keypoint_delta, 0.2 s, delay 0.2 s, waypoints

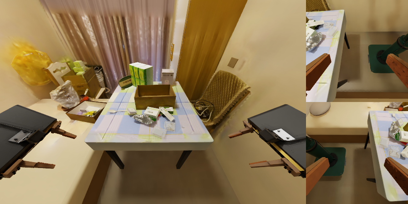R 263 262 110, -76 64 0, 0 0 100, 72. L -265 261 108, 77 64 1, 0 1 -100, 72. Base. Head 0 39. Camera 523, 0 63 78, 100 0 0

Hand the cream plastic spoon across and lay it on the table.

R500501500498498502499498502 L499501500500499501501499501 B520500500 E500500
